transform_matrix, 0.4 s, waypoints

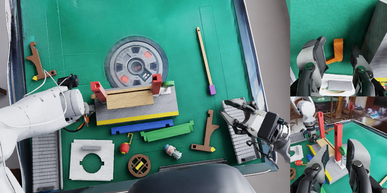R 307 -195 300, 57 82 7, 82 -58 4, 28. L 383 230 20, 4 -5 -100, 9 -99 5, 37. Camera 216 33 1147, 17 -2 -98, -13 -99 0
right matrix: -0.075 0.815 0.574 0.307 -0.037 -0.578 0.815 -0.195 0.997 0.040 0.073 0.300; gripper: 0.028
left matrix: 0.995 0.091 0.039 0.383 0.093 -0.995 -0.046 0.230 0.034 0.049 -0.998 0.020; gripper: 0.037

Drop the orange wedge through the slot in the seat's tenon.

right matrix: -0.074 0.815 0.575 0.307 -0.036 -0.578 0.815 -0.195 0.997 0.040 0.072 0.300
left matrix: 0.995 0.085 0.045 0.383 0.087 -0.995 -0.045 0.231 0.041 0.049 -0.998 0.015; gripper: 0.000
